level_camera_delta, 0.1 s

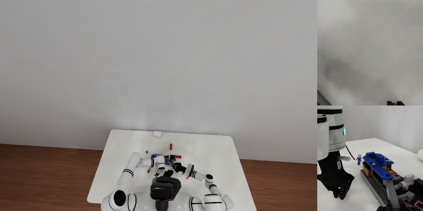R 134 1267 366, -78 41 47, 52 0 86, 14. L -4 1319 304, -8 99 10, -75 0 -67, 11. Camera 1338, 0 75 66, 100 0 0

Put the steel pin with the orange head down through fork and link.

R500500500500500500486 L502476503501498498489
